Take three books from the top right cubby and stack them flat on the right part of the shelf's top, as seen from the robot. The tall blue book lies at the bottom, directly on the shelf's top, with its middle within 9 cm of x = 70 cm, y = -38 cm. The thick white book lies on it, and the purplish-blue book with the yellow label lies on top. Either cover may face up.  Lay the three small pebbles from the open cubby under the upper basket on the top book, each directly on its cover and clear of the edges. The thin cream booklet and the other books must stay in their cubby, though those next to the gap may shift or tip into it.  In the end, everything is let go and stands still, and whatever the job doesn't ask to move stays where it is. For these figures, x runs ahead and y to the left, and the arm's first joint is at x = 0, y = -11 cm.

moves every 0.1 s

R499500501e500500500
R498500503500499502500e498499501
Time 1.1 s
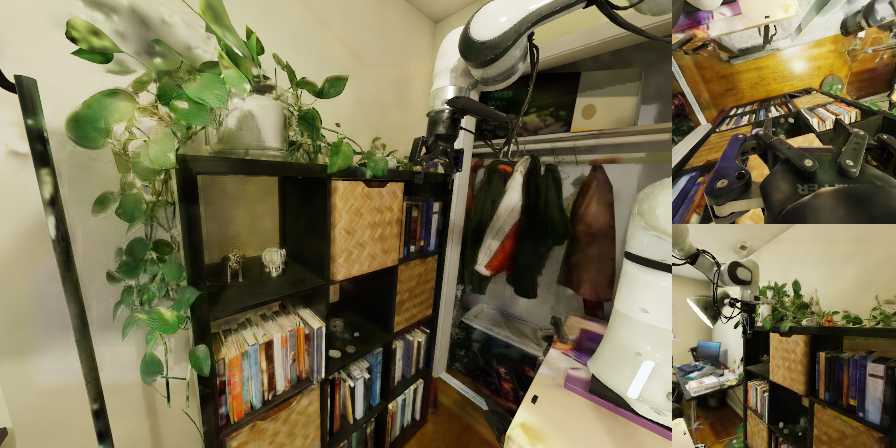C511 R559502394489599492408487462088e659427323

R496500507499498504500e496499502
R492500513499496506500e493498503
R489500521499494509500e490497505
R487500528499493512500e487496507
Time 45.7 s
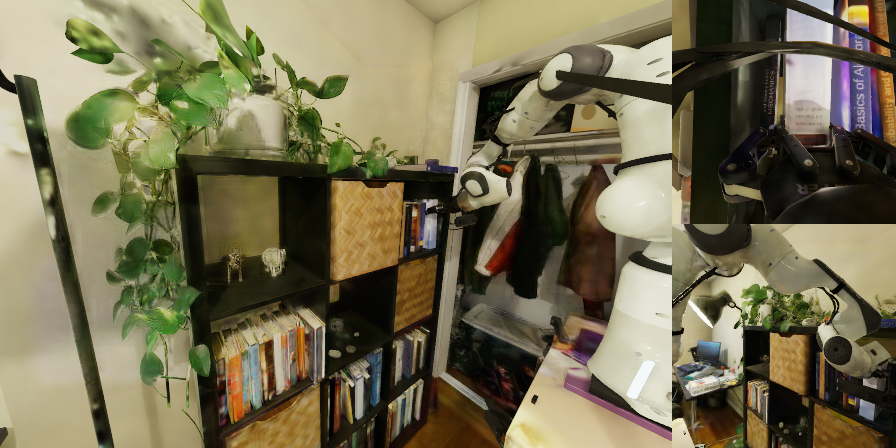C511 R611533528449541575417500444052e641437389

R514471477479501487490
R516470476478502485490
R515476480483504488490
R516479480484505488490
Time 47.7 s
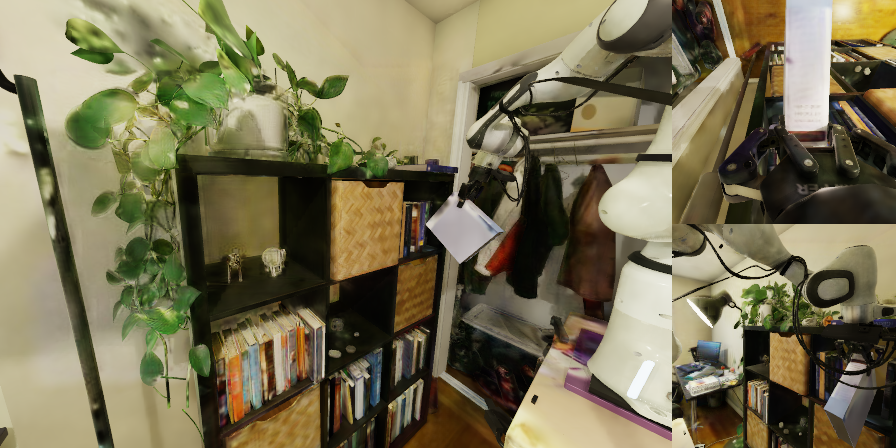C511 R635522492478594525417495444052e644425361

R530463466506501498490
R531464467506501498490
R528448471505506501490
R525432475504512504490
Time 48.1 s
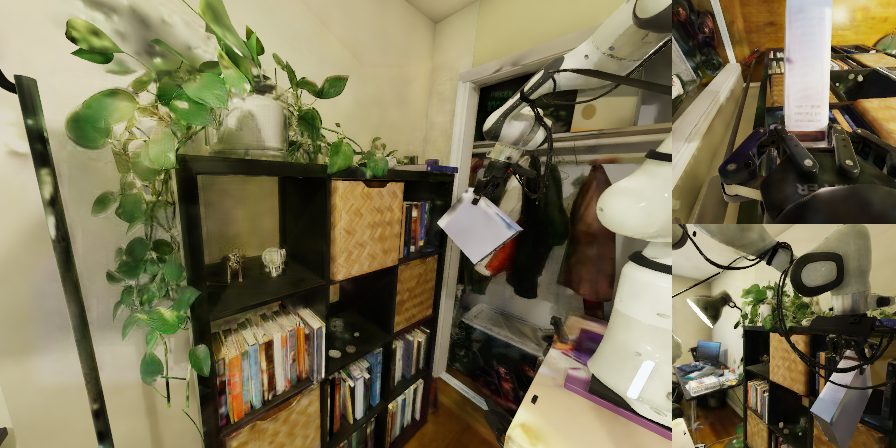C511 R642518481477594524417494445052e646423351

R521414482503517506490
R514425492504515505490
R512419496504517506490
R512415499502519507490
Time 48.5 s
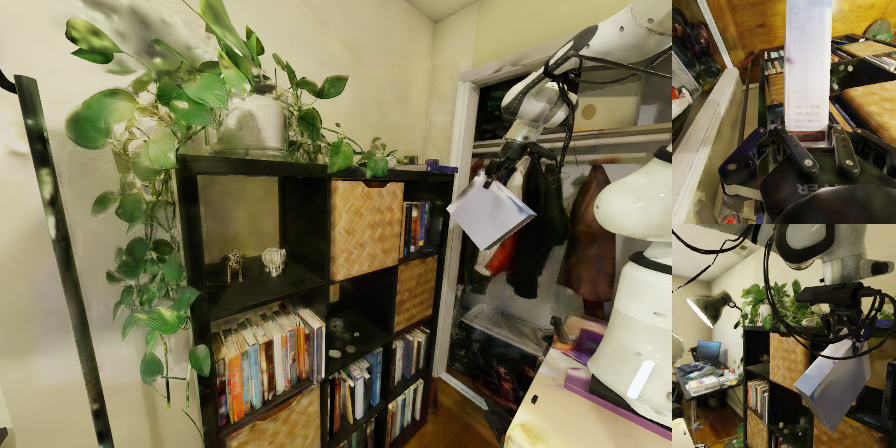C511 R646500472473593525411486456052e646423338

R511430505502517505490
R513422506502518506490
R513415506501520508490
R511429509502517507490
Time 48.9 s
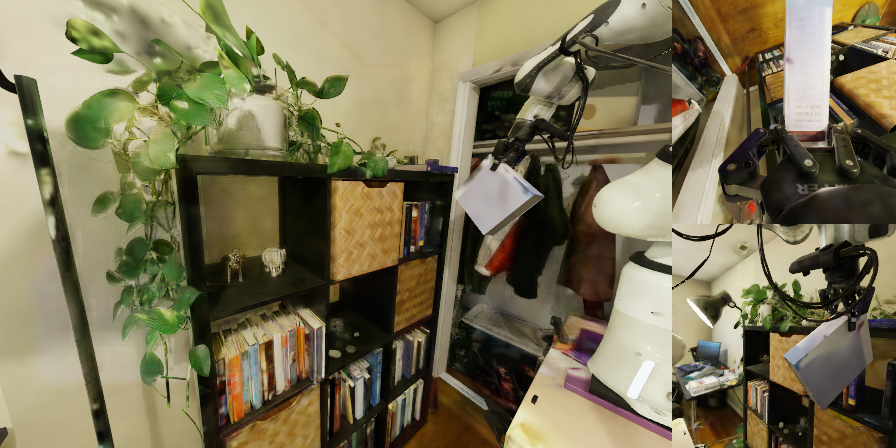C511 R648485467471592525408479468052e646424332

R511421509502519508490
R507414513503519512490
R505428516503516510490
R502419519504516513490
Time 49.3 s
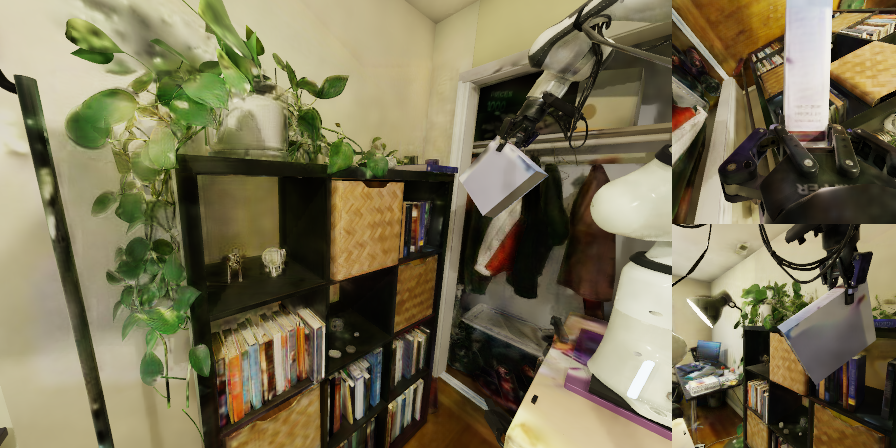C511 R649469465466590527406471480052e645424331

R501413522504517515490
R501427522504514512490
R501420525504515514490
R502415527503517515490
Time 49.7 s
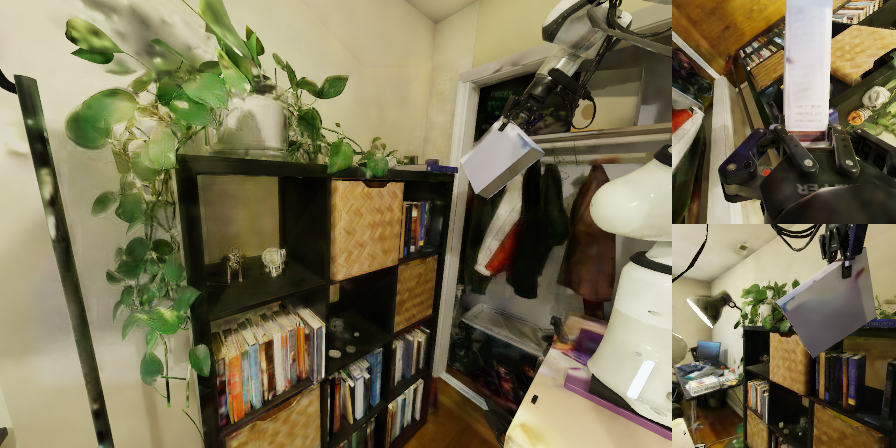C511 R648454464460587530408463486052e645424331

R503430528502515513490
R503421530503516515490
R502415531502517517490
R503429530502515514490
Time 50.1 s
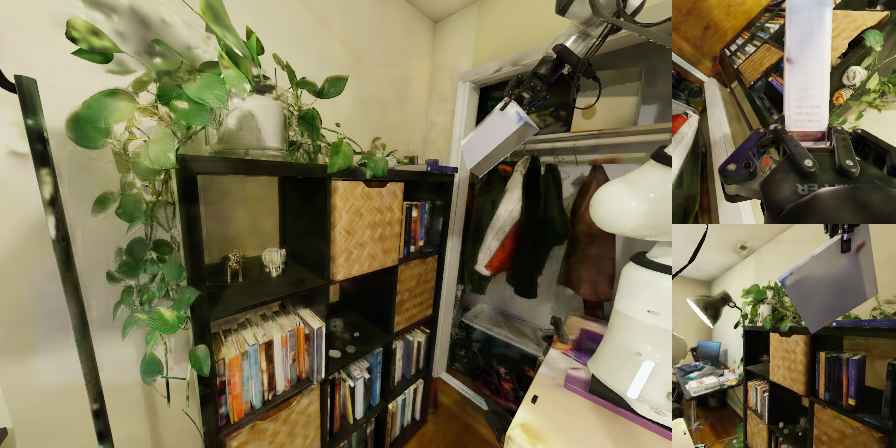C511 R646436465452581534413451496052e646424335

R502421530503516515490
R500423535502517517490
R500436534502515515490
R498435538502516516490
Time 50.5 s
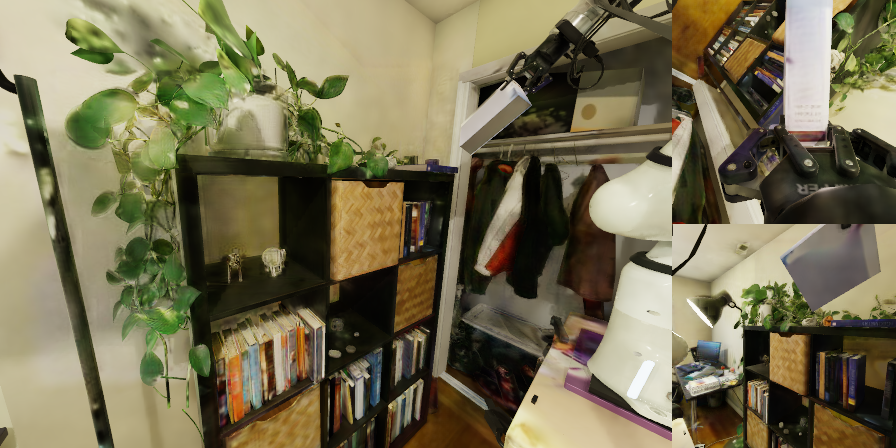C511 R644421466447576538419442503052e647423339

R492447547502516515490
R485453556502515515490
R487463553503513512490
R483474558503512511490
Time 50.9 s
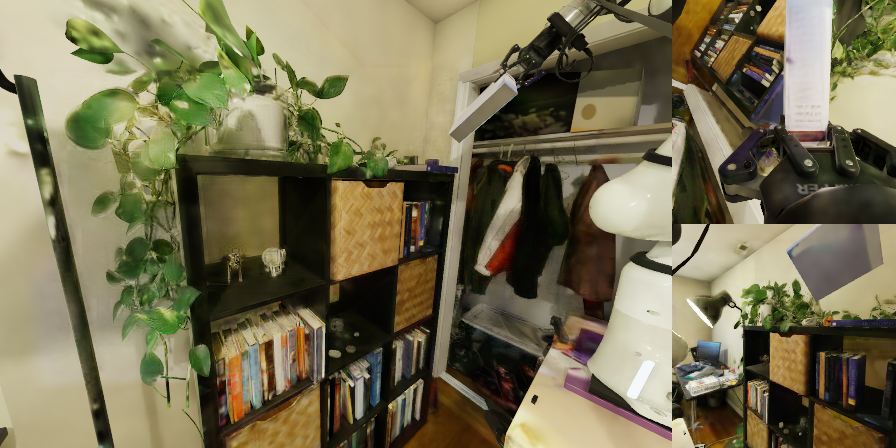C511 R640414471443572540424436508052e647423345

R481482563504512510490
R478486567505512510490
R475489570506512510490
R473490570506512511490
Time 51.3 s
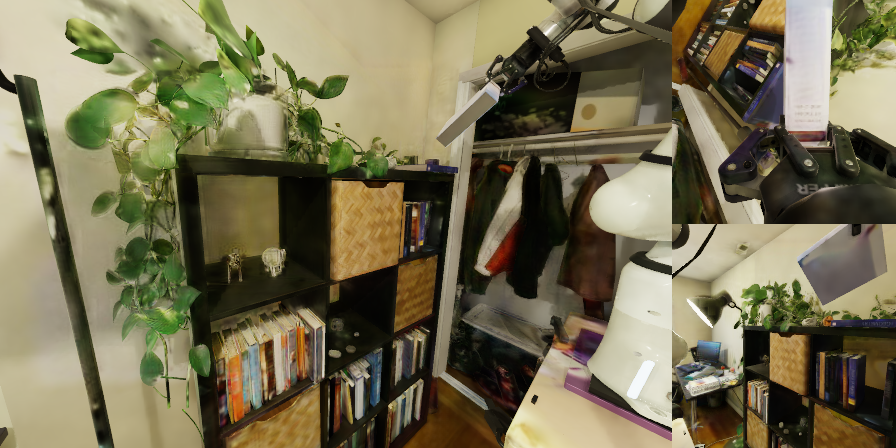C511 R634418482443571541425434510052e647423350

R473490568505513511490
R473491566505513512490
R473491565505513512490
R475490562506512512490
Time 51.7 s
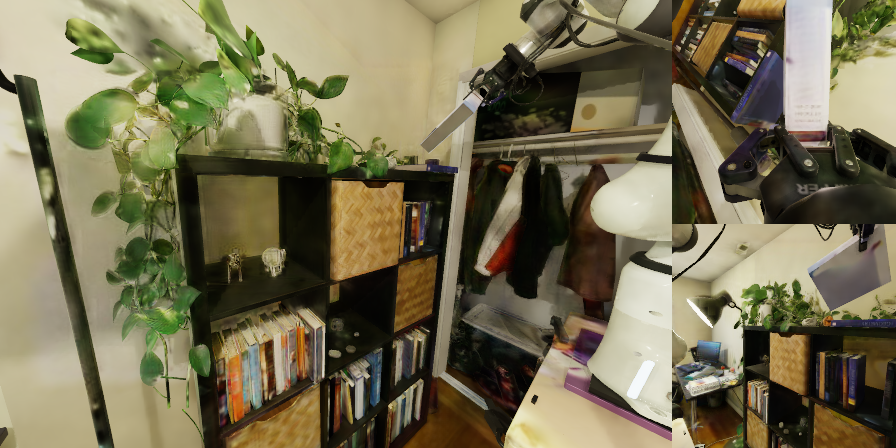C511 R625423494442569543428432512052e646424356

R481486553505511511490
R484484548505511510490
R487482544505511510490
R488479543506511510490
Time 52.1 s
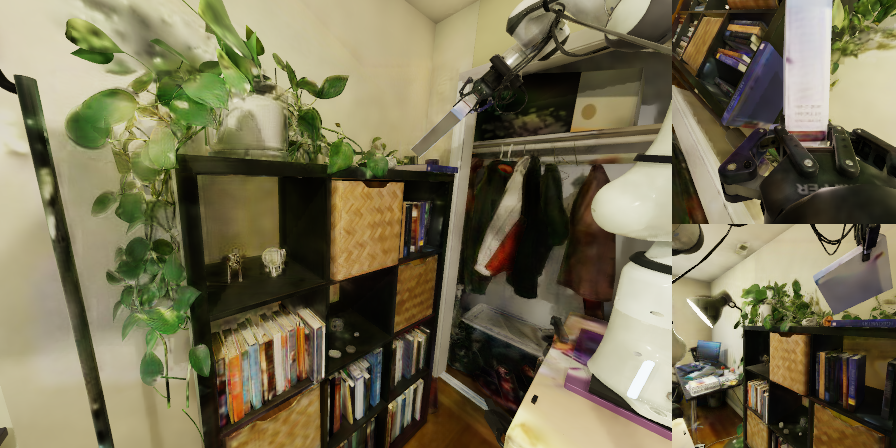C511 R621427501441568544429430513052e646425360

R488478542506511510490
R489478540505511510490
R490477538505510509490
R491476536505510509490
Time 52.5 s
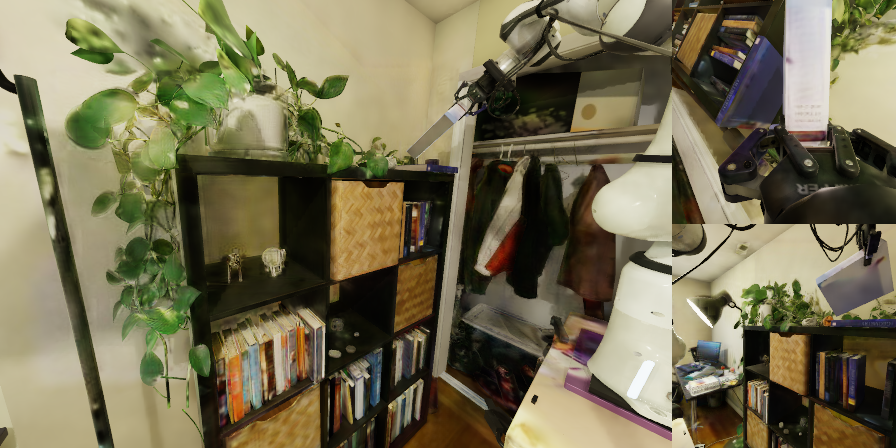C511 R618428504441567544430429513052e646425362

R492475536505510509490
R492474536505510509490
R492473536505510509490
R493472535506510509490
